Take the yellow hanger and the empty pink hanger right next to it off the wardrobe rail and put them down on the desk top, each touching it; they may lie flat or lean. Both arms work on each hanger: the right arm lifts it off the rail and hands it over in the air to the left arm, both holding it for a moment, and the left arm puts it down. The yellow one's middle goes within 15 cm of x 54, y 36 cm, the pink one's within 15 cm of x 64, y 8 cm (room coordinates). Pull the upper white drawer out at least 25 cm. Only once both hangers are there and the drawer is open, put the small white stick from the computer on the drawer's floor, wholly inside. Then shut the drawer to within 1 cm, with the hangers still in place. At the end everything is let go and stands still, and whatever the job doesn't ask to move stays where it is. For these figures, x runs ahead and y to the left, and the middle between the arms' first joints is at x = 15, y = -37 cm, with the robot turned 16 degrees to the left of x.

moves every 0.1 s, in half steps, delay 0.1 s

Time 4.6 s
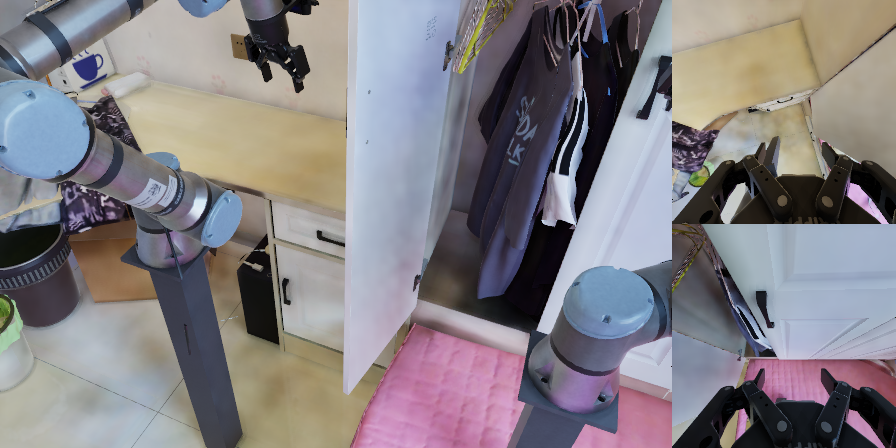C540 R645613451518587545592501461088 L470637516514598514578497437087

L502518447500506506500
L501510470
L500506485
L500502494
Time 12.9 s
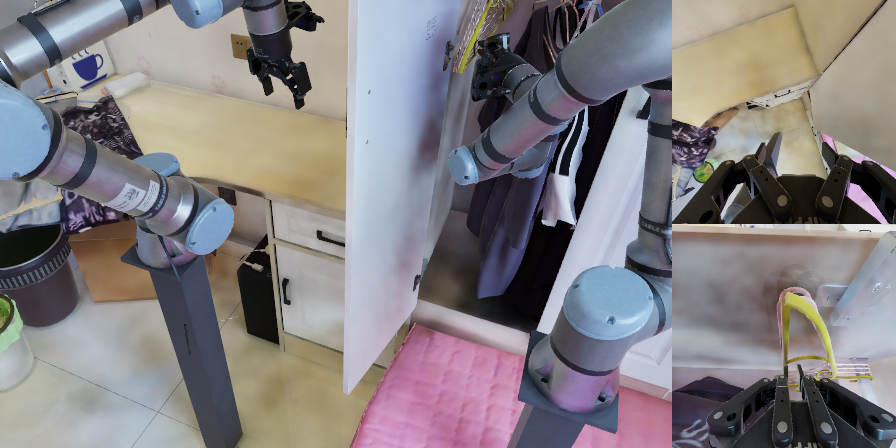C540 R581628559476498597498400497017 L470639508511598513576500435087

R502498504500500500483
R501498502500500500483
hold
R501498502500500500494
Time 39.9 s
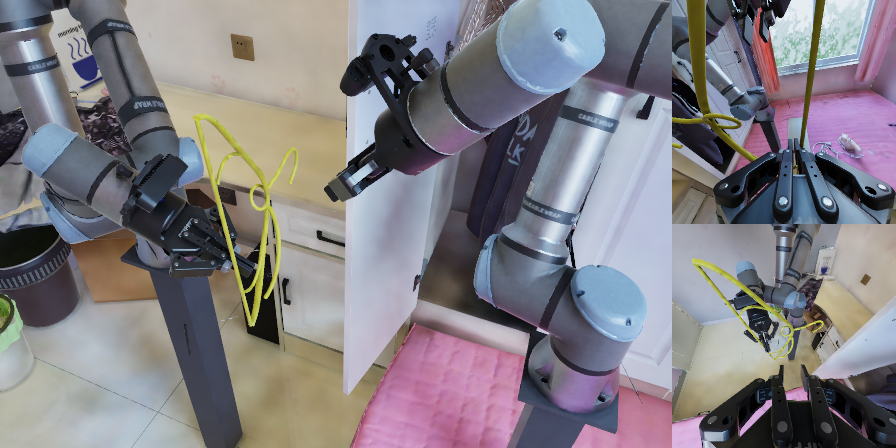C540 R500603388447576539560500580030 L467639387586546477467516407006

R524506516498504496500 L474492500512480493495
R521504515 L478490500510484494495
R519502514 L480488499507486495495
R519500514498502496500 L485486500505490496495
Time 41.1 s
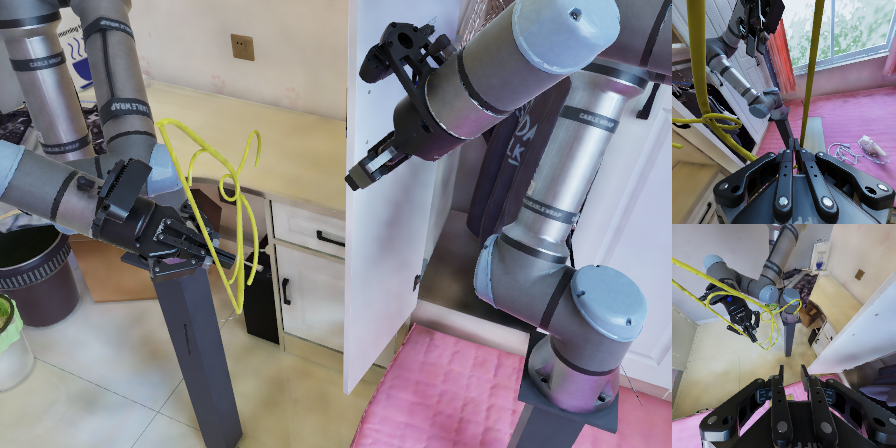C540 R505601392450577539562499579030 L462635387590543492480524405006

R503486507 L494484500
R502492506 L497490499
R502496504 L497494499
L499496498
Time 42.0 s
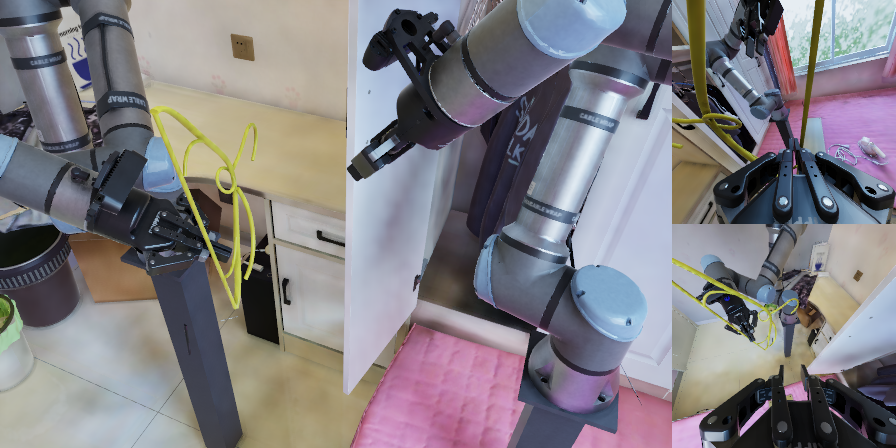C540 R506599393450577540562499579030 L462632389590543493481523405006

L588518641489456509495
L599526684485442510495
L601534722481430512495
L591542757477420512495
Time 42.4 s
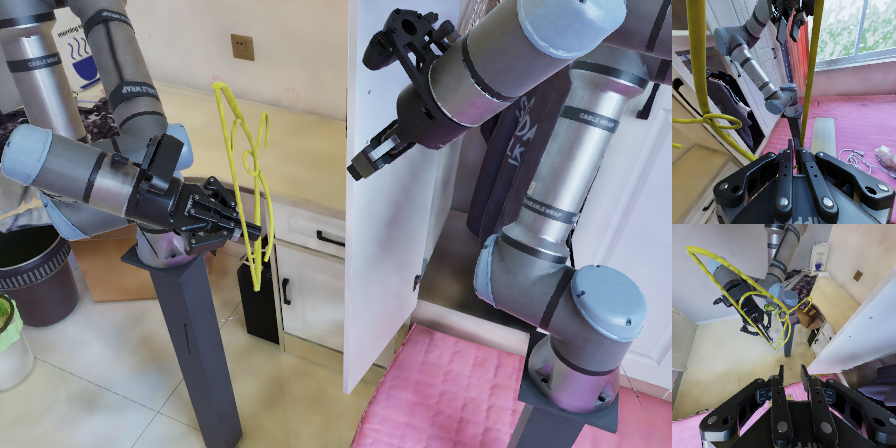C540 R506599393450577540562499579030 L472634403589546505496519402006

L564536705482436509495
L547544723480430508495
L526552735477424507495
L507564763473412507495
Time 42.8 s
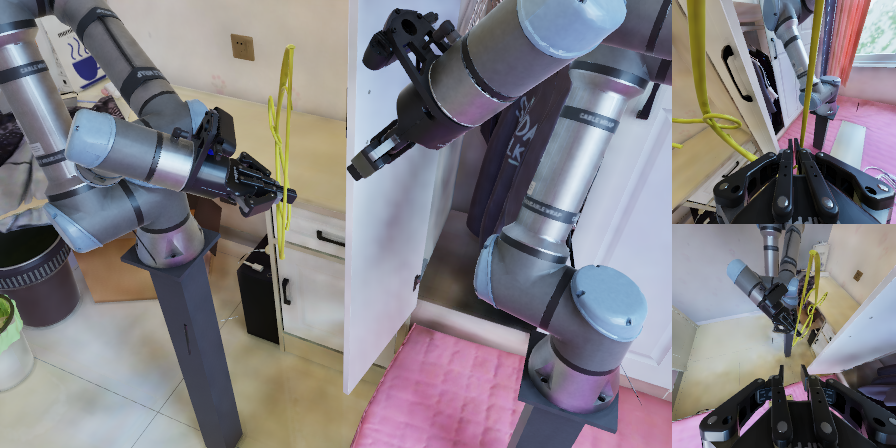C540 R506599393450577540562499579030 L481638431582551527525510404006

L497554711478428505495
L475562715476424503495
L452568712475420502495
L431578718474412500495
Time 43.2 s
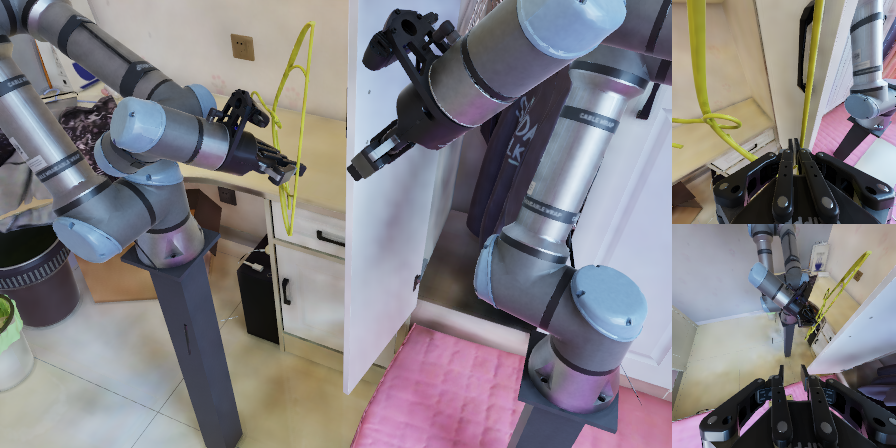C540 R506599393450577540562499579030 L482645458569556546555502416006

L412586715473406498495
L398590697472406496495
L392590671474410493495
L394586642477418492495
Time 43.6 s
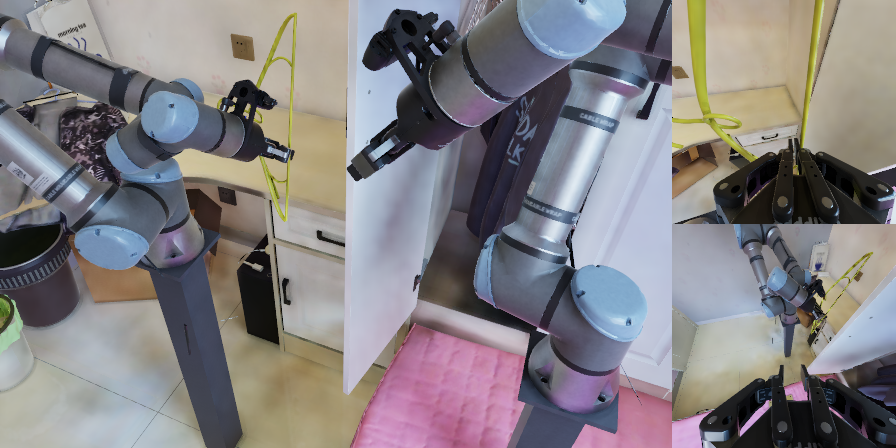C540 R506599393450577540562499579030 L471655487546562563584492447006

L403576613480428493495
L417564583484442493495
L439548557490458496495
L460532534493472499495
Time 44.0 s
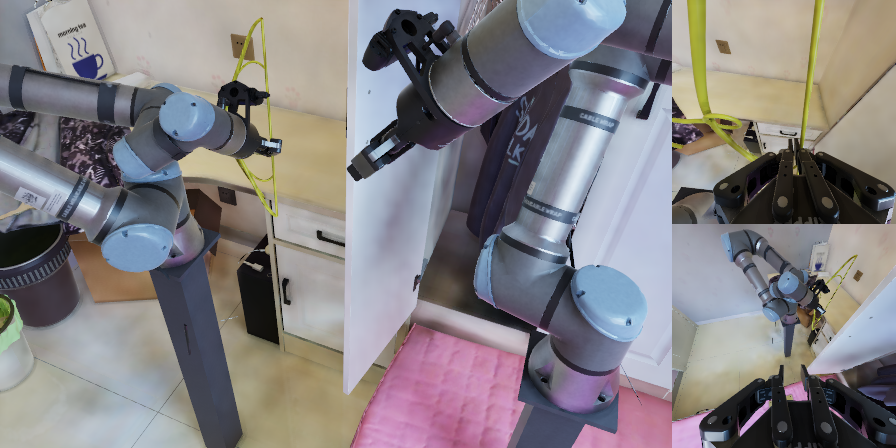C540 R506599393450577540562499579030 L461663499530566569595487471006

L477520518496484500495
L489512509498492501495
L493508505
L497506503
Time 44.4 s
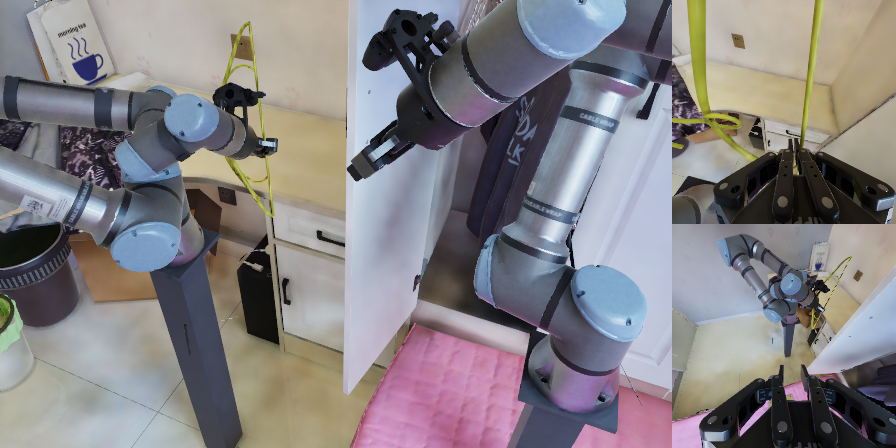C540 R506599393450577540562499579030 L457665502524567570597486480006

L498504501
hold
hold
hold
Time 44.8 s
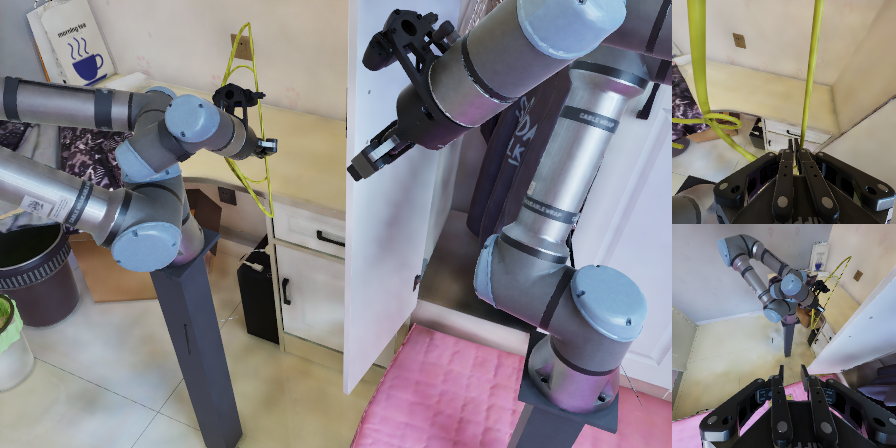C540 R506599393450577540562499579030 L457666503524567570597486480006

L503500501
L507496508498500505495
L516492517497498514495
L527486528495498524495
L538482545492498533495
L549482562487498542495
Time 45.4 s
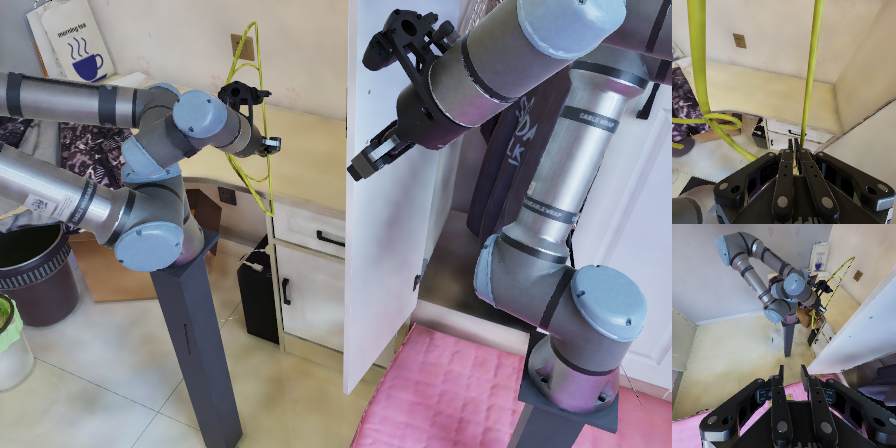C540 R506599393450577540562499579030 L459665505519570569598492481006

L561484581481498549495
L570488603475498555495
L575498627468498558495
L578512654459498560495
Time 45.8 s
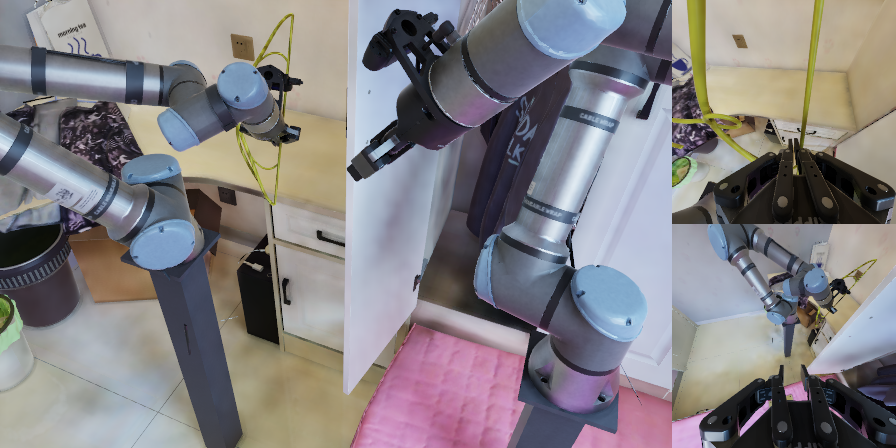C540 R506599393450577540562499579030 L467663515503578563598512482006

L575528679453500560495
L566548706445500557495
L552570729437500552495
L533562683450500537495
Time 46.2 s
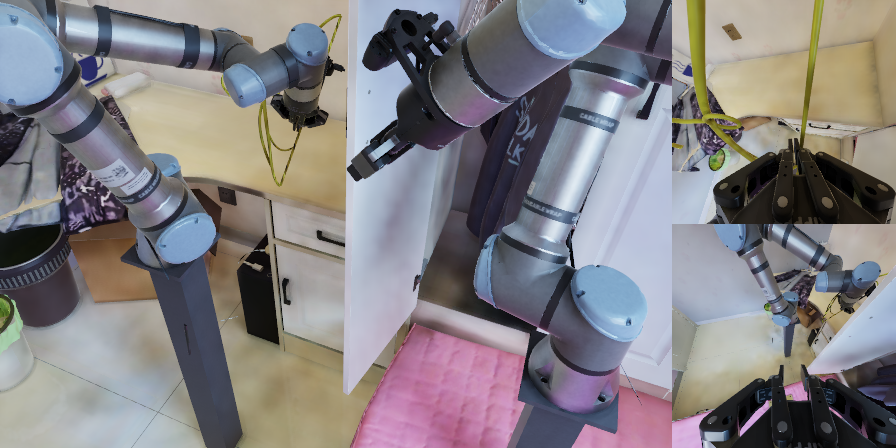C540 R506599393450577540562499579030 L475666533484586549593530478006

L518580698446498533495
L497600711441498526495
L474626735434498523495
L473606690446498515495
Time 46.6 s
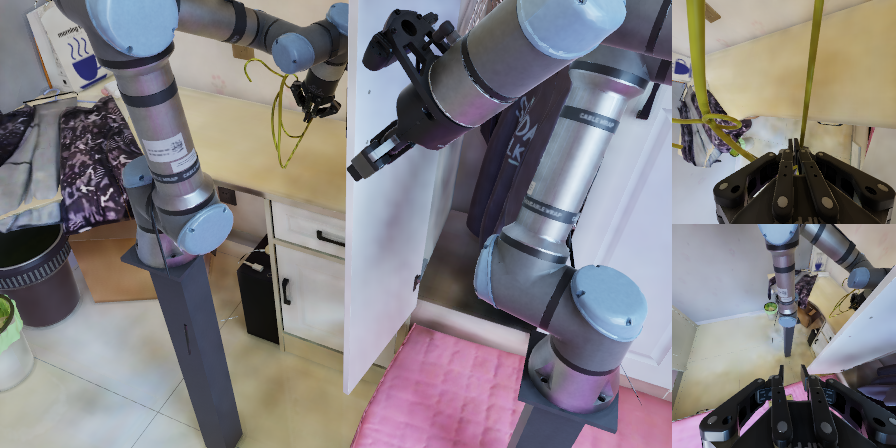C540 R506599393450577540562499579030 L478676557470591528588538471006

L450626697442498511495
L430642699439498505495
L438616655453498502495
L417636663449496497495
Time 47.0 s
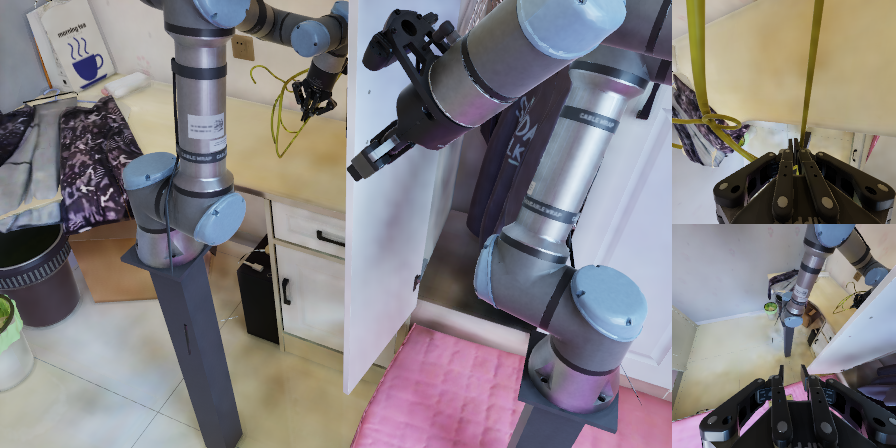C540 R506599393450577540562499579030 L473691582464593505586535462006

L399652660447496491495
L378670662445494486495
L400636625456494488495
L391640613457494485495
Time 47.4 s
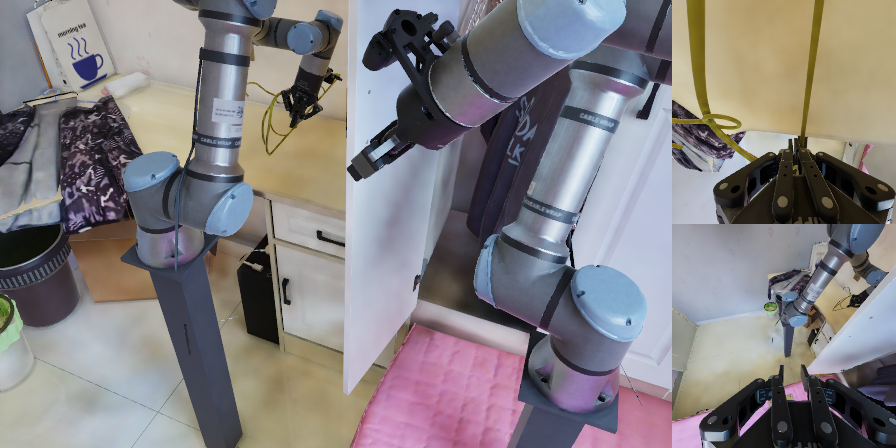C540 R506599393450577540562499579030 L460711603467593481588522457006

L389638599461494483495
L386640592462494481495
L390634579466494481495
L404614562474494483495
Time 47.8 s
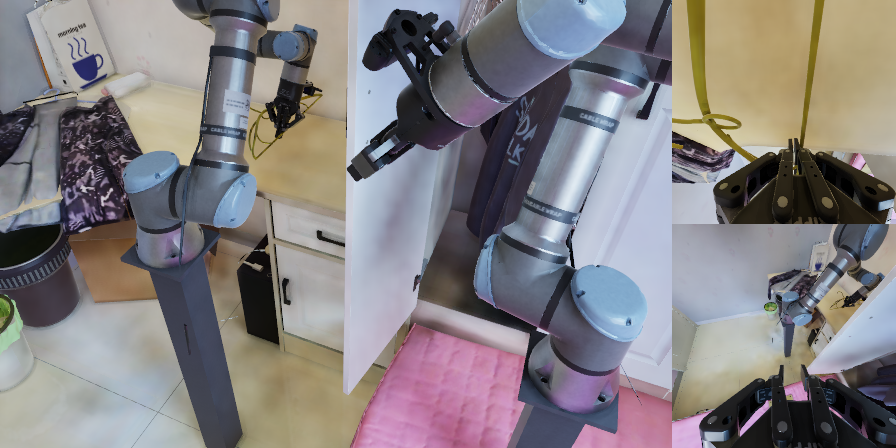C540 R506599393450577540562499579030 L449725614473591467589511456006

L427586543480496487495
L452556526487496490495
L472532516493498494495
L486516508
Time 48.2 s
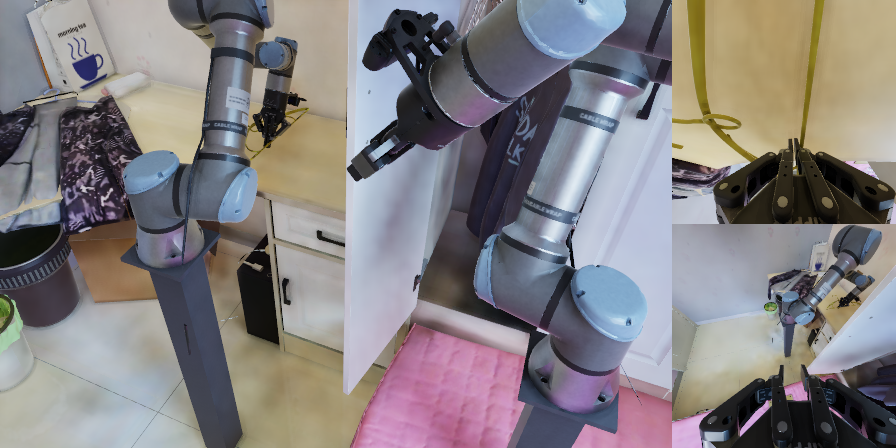C540 R506599393450577540562499579030 L439737620480588458591501458006

L493506505
L497502503
hold
hold
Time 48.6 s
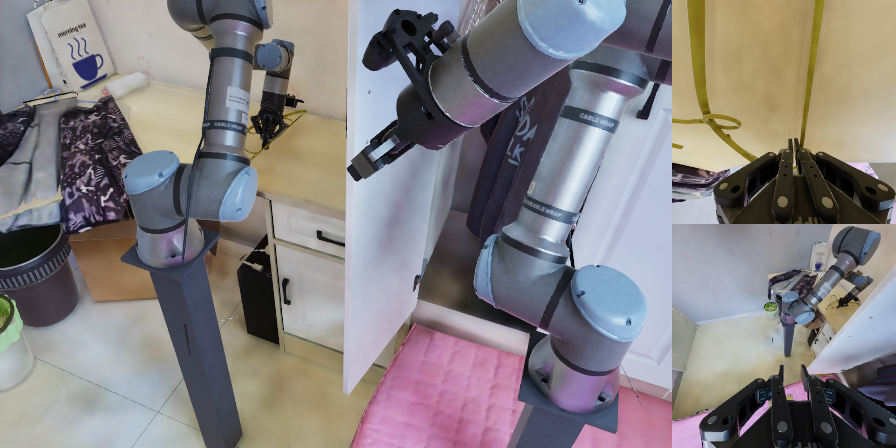C540 R506599393450577540562499579030 L438738620480588457591500458006

hold
R499506509497502499500 L500504500
R500510517497504497500 L500510500
R502514527496506495500 L500514500
R503518533496506495500 L500518500
R504520537493506494500 L499520498
R505520539493506494500 L499520498
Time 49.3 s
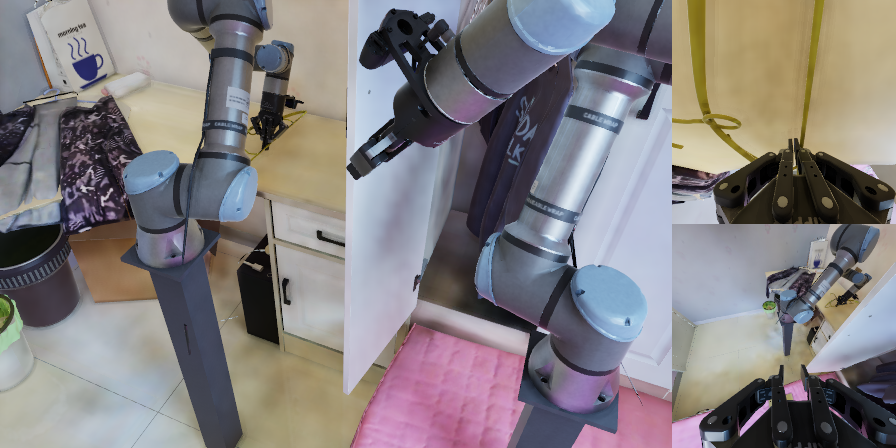C540 R506601396452579539563500577030 L438739620480588458591500458006

R505520539493506494500 L499522498
R505520539494506496500 L501522497
R505518539494506496500 L501522497
R505518539494506496500 L501522497
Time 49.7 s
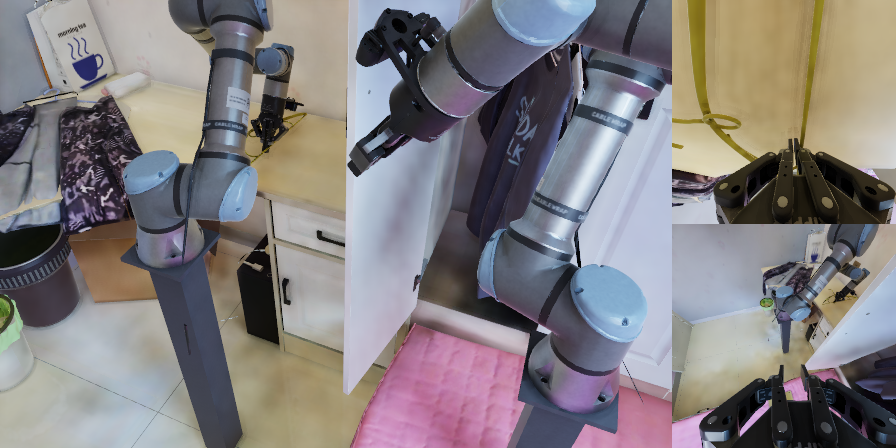C540 R506603400455581538565500576030 L438742621481588458591500458006

R505518539494506496500 L501518497
R505518539494506496500 L501512497
R506518536494506496500 L501508497498500501525
R506518536492506497500 L501504497498500501525
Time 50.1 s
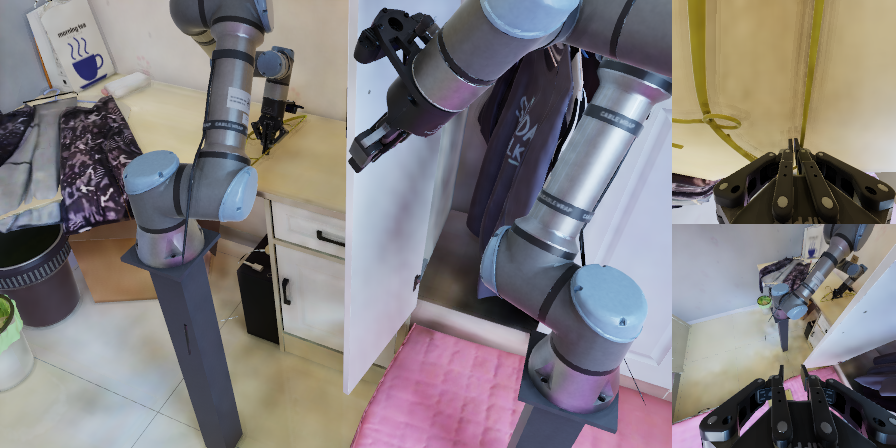C540 R507605405457582537567501574030 L438744621481588458591500458006

R506518536492506497500 L501502497500500500525
R507516538492506497500 L501500497500500500525
R507516538492506497500 L499488498500500500514
R509516537493506499500 L499476498
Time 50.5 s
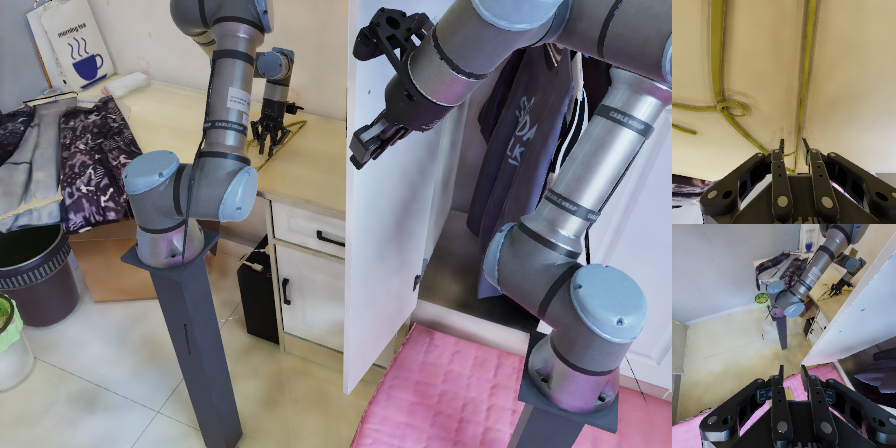C540 R507607410459584536569503572030 L438745620480588457591500458031

R509516537493506499500 L499466498
R508516536493506499500 L500456500
R508516536493506499500 L499452498
R508516536493504499500 L499452498
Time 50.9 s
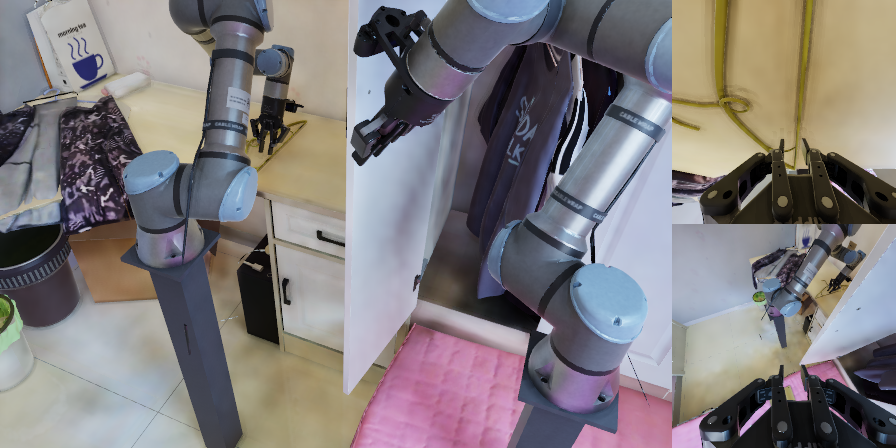C540 R508608414460585534571504571030 L438742620480588457591500458031

R507512527 L499460498
R507510527 L498462496
R506510526496504500500 L496464495
R505510524 L496468495
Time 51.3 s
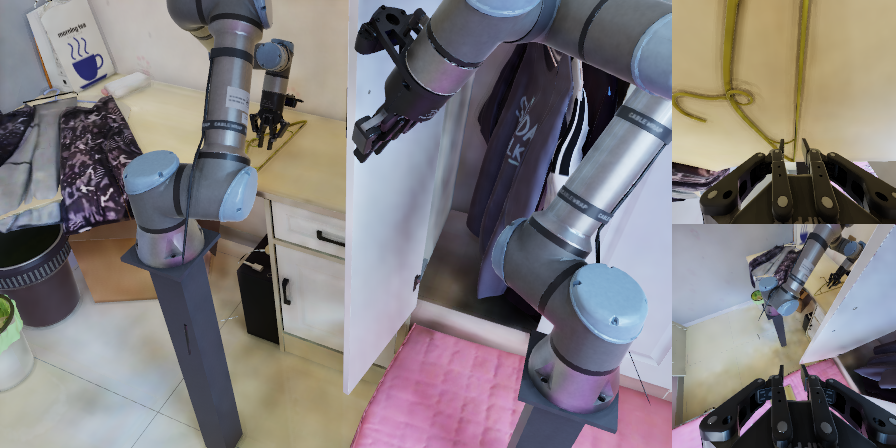C540 R509610417461586533572506570030 L438737619480588457591500458031

R506510521 L495468493
R506510521 L495470493
R506508521496502500500 L495470493
R505506517 L496474495
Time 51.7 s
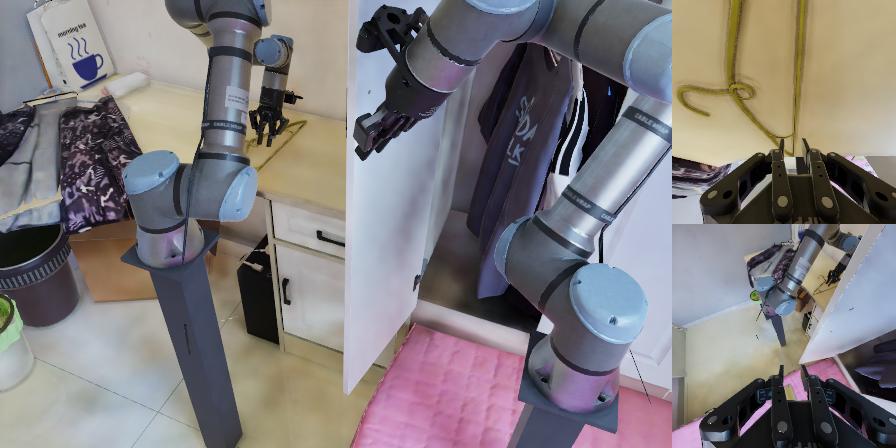C540 R510611420462586532573507569030 L438733619480588457591500458031

R505504517 L496476495
R504502516 L496476495
R504500516497502499500 L494476496
R505500513 L495478498
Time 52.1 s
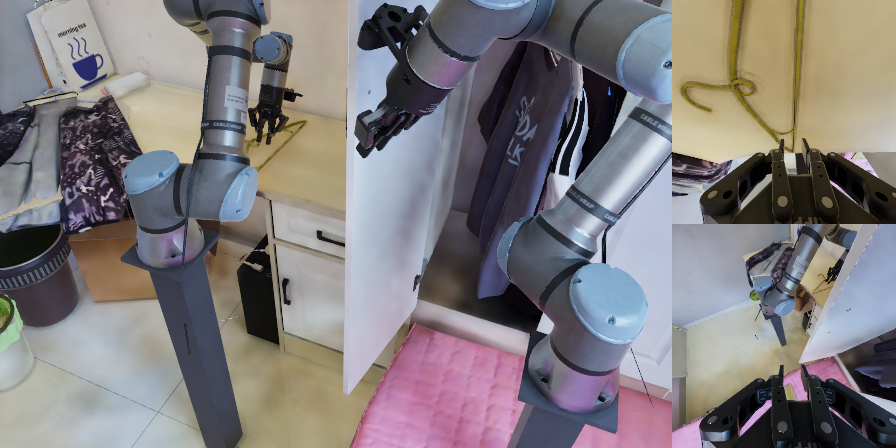C540 R510611423462587531573507568030 L438731618480588457591500458031

R505498513 L495478498
R504498509 L495484498
R503488514496502502500 L497478497
R505480517 L496474495
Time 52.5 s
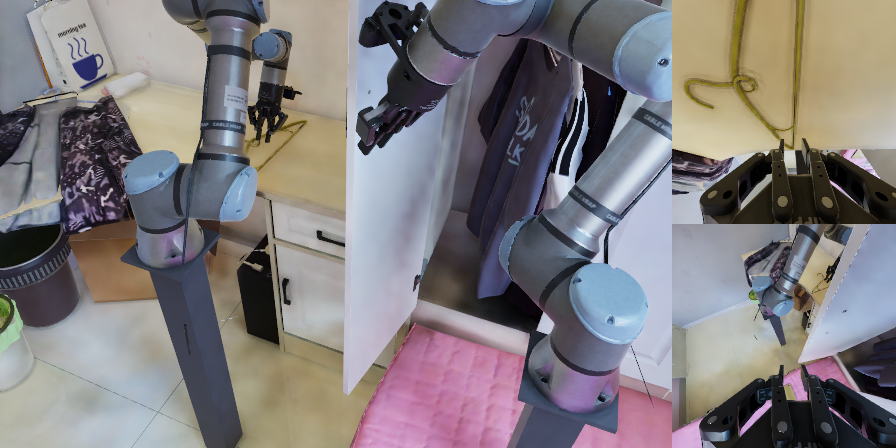C540 R511611424462587531573508568030 L437729617480588457591500458031

R505476517 L496472495
R503480514 L496478495
R502486510 L497484497
R502492506 L497488499
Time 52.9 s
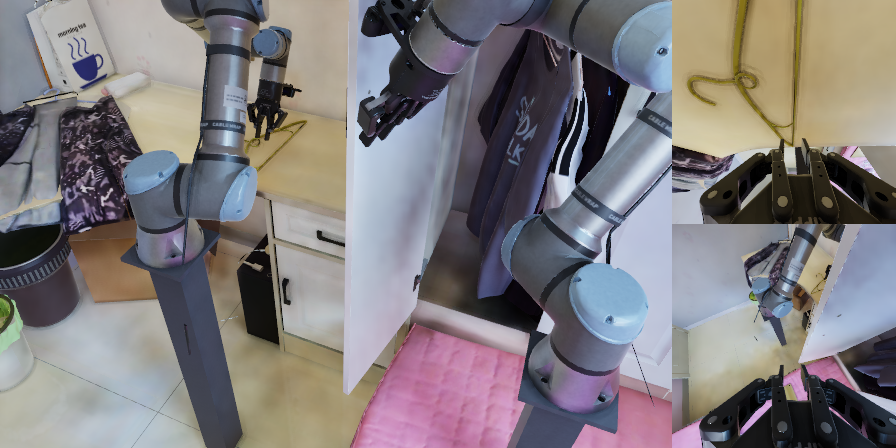C540 R511608426462587530574509567030 L437727617480588457591500458031

R502496504 L496492500
L496494502
L496494502
hold
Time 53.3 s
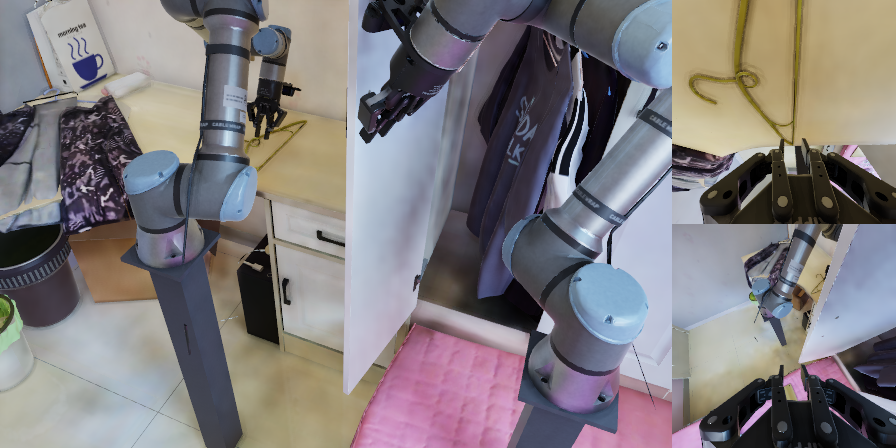C540 R511608426462587530574509567030 L437726617480588457591500458031

hold
hold
hold
hold
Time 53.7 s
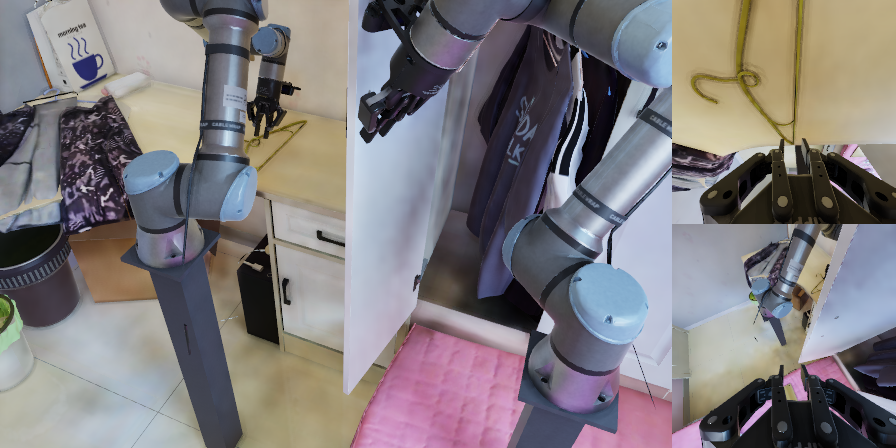C540 R511608426462587530574509567030 L437725617480588457591500458031

hold
R502502506498502501500
R507508523496504502500
R516514550491506504500
R527520582488508507500
R541524613486510512500
R556524639488512518500
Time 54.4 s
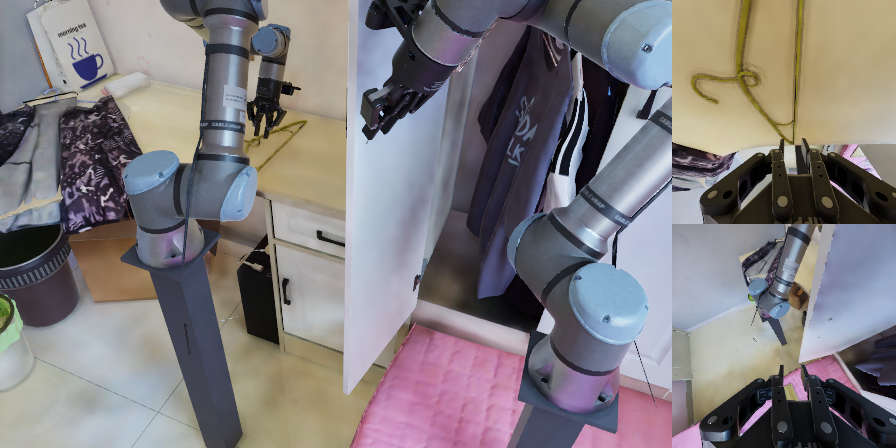C540 R513609432462588528575512565030 L436725617480588457591500458031

R572520656491512525500
R586514664497512529500
R598508663502510532500
R605500654509510533500
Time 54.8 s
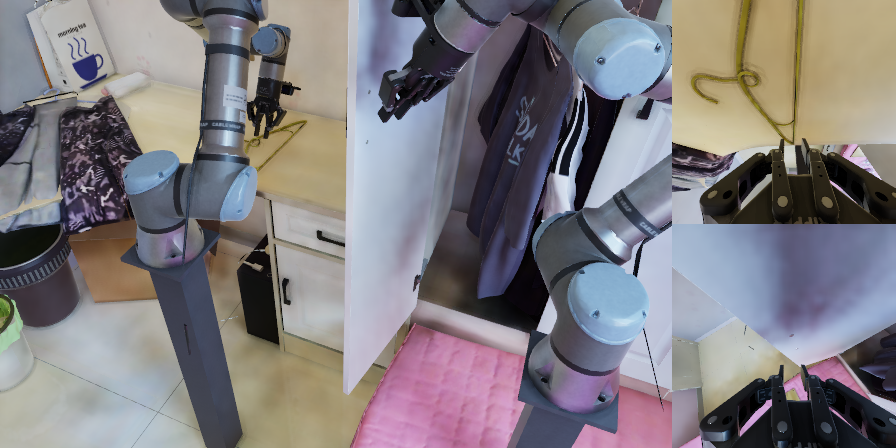C540 R522612452454585526577523560030 L437725617480588457591500458031

R605496637512508530500
R597492612515508526500
R577492583514506518500
R553494552510504513500
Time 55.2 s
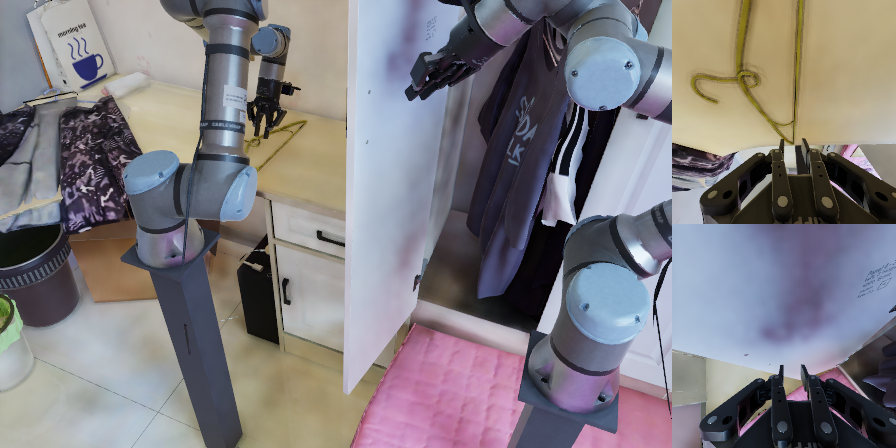C540 R532611466446578531576529558030 L437726617480588457591500458031

R532496530507502508500
R517498515
R509500507
R503500503
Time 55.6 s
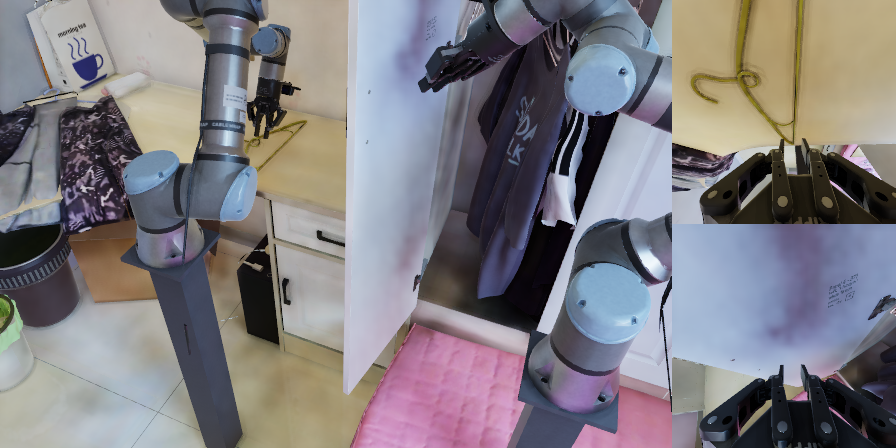C540 R537611471443575535575530559030 L437726617480588457591500458031

hold
hold
hold
R509498507
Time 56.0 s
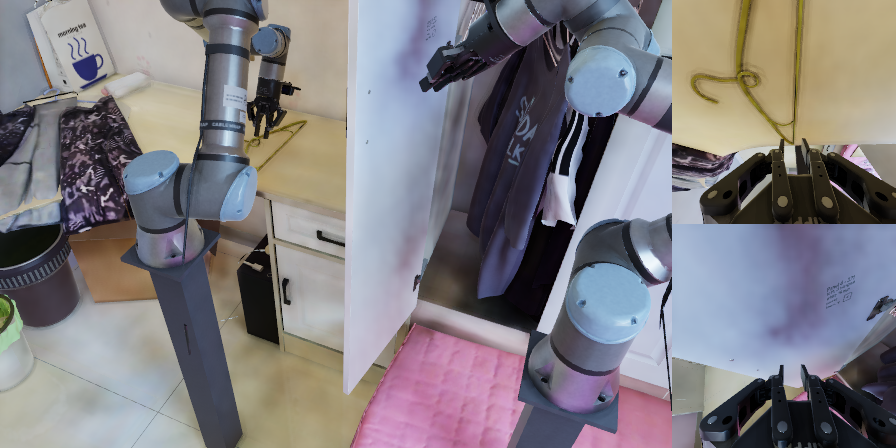C540 R538611472443574535575530559030 L437726617480588457591500458031

R529492525506502504500
R563484550515504511500
R603472573526508517500
R642460589538510519500
R675450591551512518500
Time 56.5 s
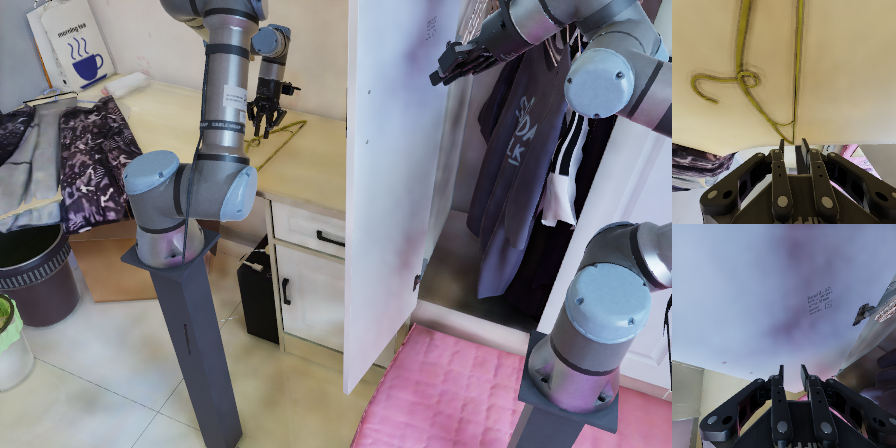C540 R544609477441570540575530559030 L437726617480588457591500458031

R695442583560514515500
R699442564562516509500
R681446543560516504500
R642458525548514500500
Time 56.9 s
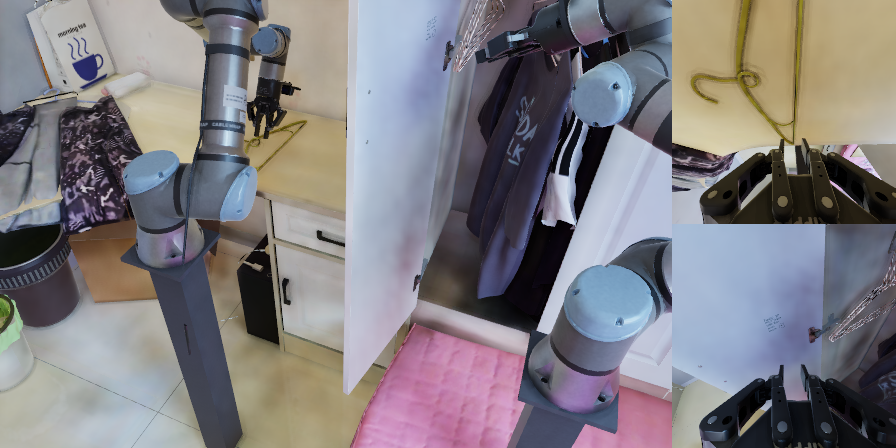C540 R566603487439555557576522561030 L437726617480588457591500458031

R596472513532510498500
R556482505519506499500
R529490501510502498500
R513496501
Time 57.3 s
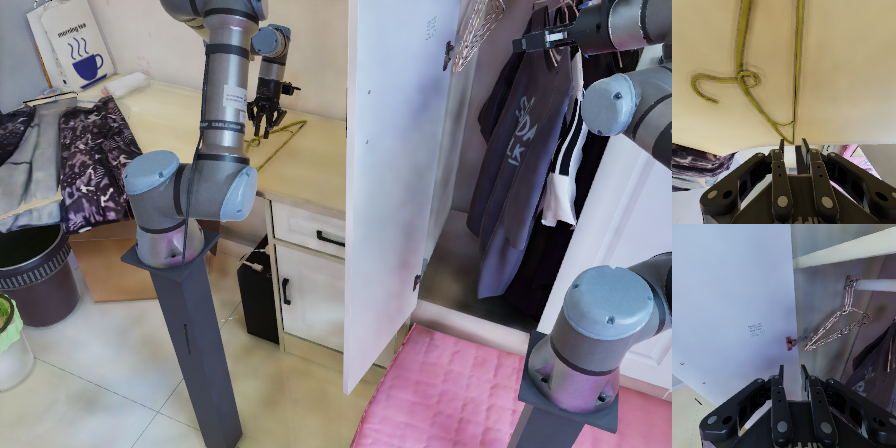C540 R580599489442545568579512560030 L437726617480588457591500458031

R504498500
hold
hold
hold
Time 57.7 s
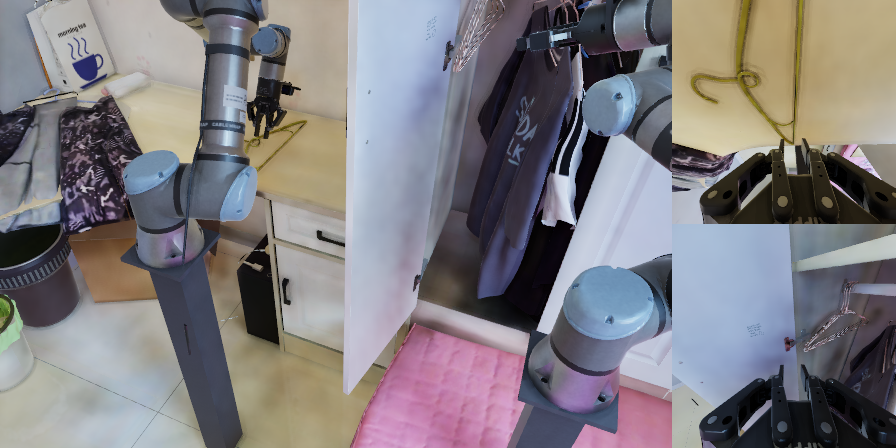C540 R581598489442544569579511560030 L437726617480588457591500458031

hold
L506492498
L520470490504502500500
L543434478508504499500
L569390461514506498500
L596346438520508496500
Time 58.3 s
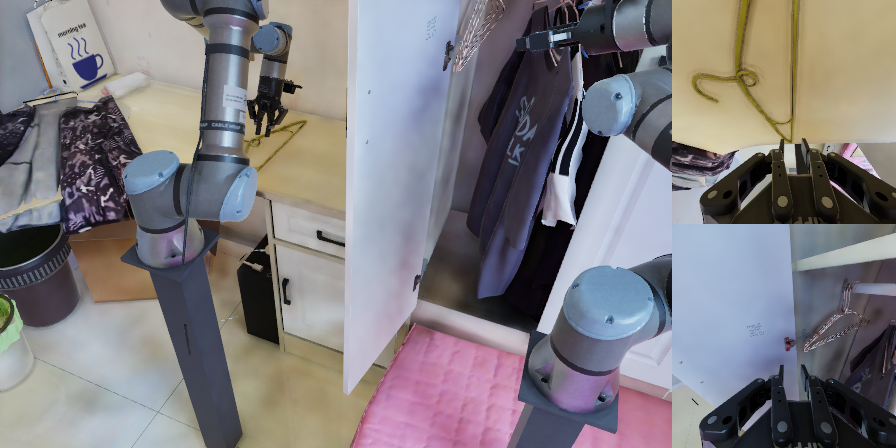C540 R581598489442544568579511560030 L440721615480589459590501457031

L617310410526512496500
L595342420522510495500
L604324395526510494500
L609310365529512491500
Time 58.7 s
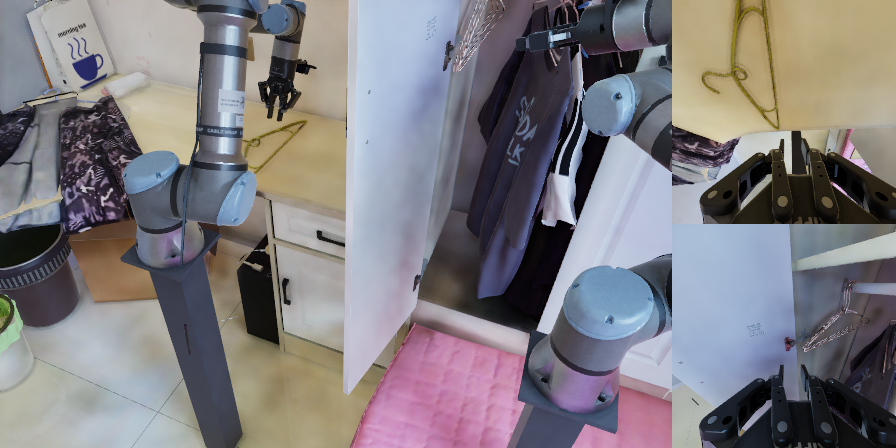C540 R581598489442544568579511560030 L452701606480593469589503454031

L587346385523510493500
L594328350526512489500
L592318318529514486500
L571354346523512488500
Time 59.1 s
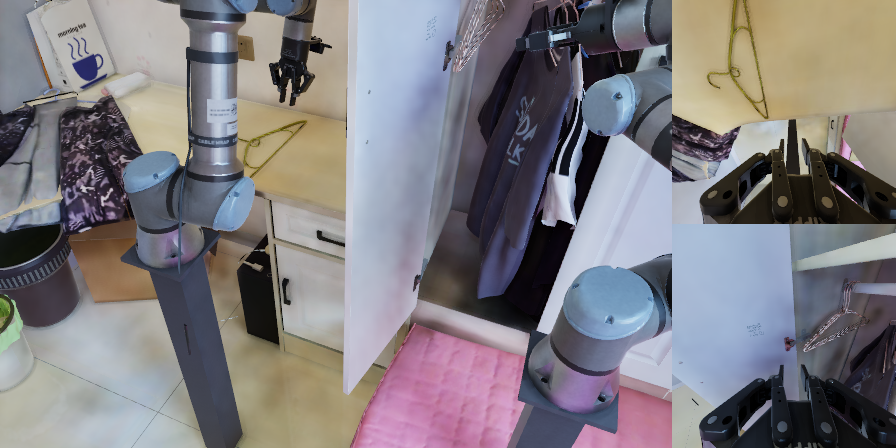C540 R581598489442544568579511560030 L463682593482596479587505451031

L570346312526514485500
L560346286527514482500
L544382322522512485500
L537380297523514482500
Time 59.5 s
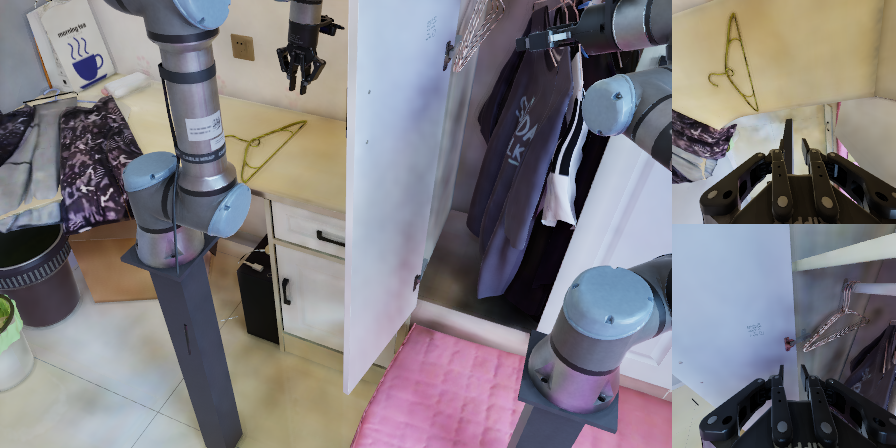C540 R581598489442544568579511560030 L473661568488599492584506446031

L523390281524514479500
L510394259525516477500
L502422307520512481500
L491434307520514479500
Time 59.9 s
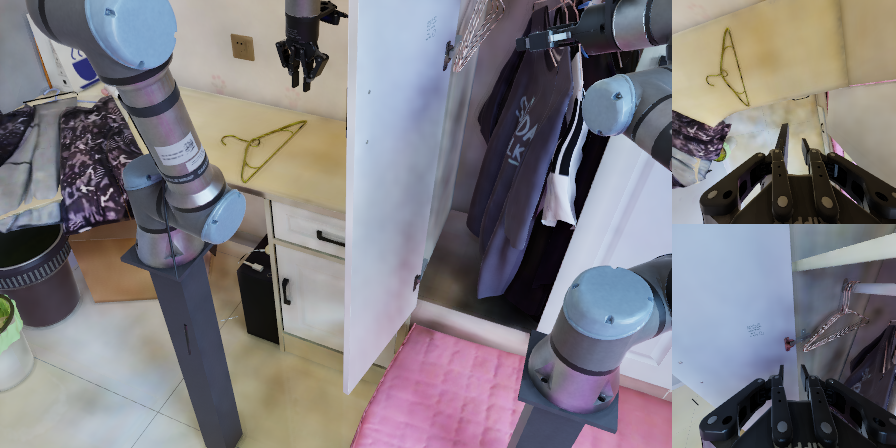C540 R581598489442544569579511560030 L475647542496600502581504441031

L482450317518514480500
L475458322517514478500
L470468335515512479500
L470478361512510482500
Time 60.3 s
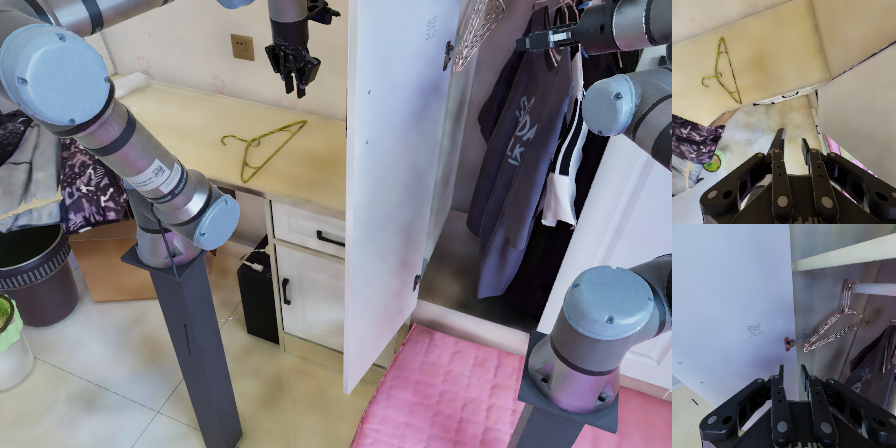C540 R581598489442544569579511560030 L473641521505599510578502437031

L476488398507508486500
L484494433505506491500
L491498463502504495500
L494500481
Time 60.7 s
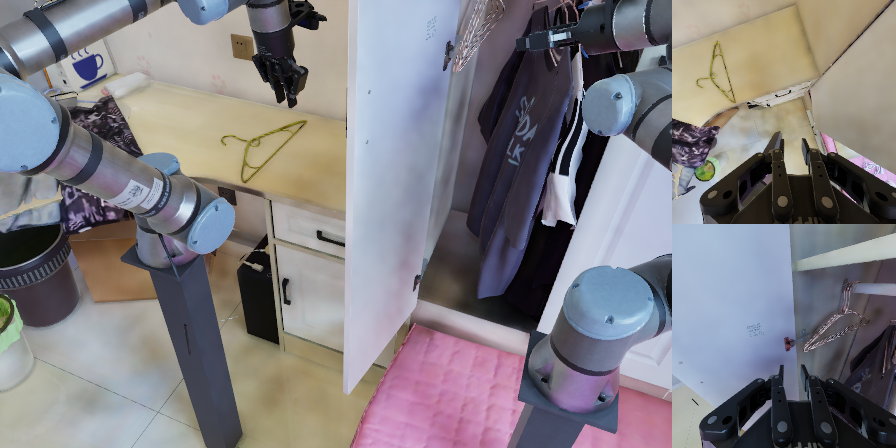C540 R581598489442544569579511560030 L471639510511599513576500435031

L498500490
L498500494
hold
hold
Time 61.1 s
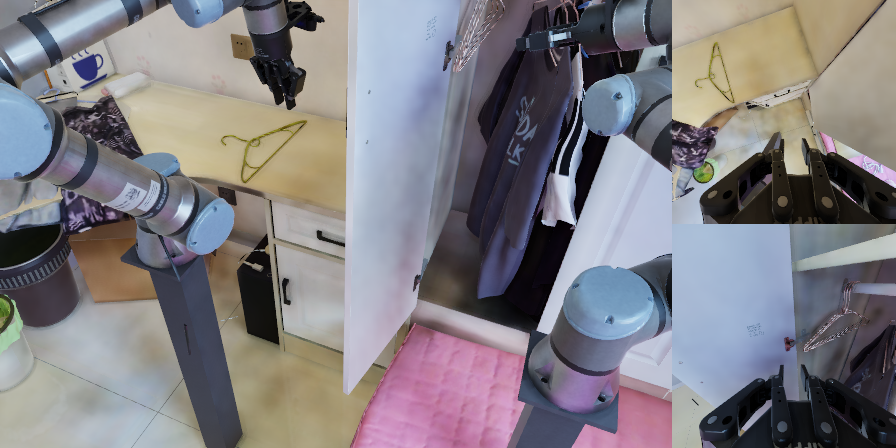C540 R581598489442544569579511560030 L470639508512598513576500434031

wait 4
R500500504
R498500516507498495500
R496500532513496490500
R492500555524494484500
R490500577533492476500
